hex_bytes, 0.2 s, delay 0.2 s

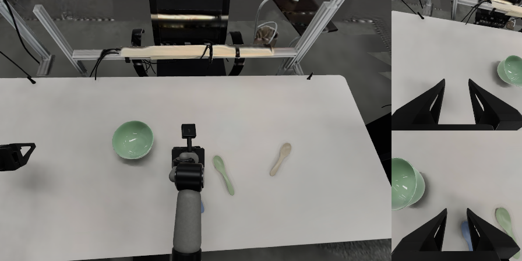R -15 679 202, -17 86 48, 98 14 10, 42. L -508 607 193, 10 73 67, 99 -17 3, 49. Base. Camera 772, 3 92 39, 100 -4 0

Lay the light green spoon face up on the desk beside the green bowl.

7988A87CB7FD7E979F7E28008008008008008007378008007FC
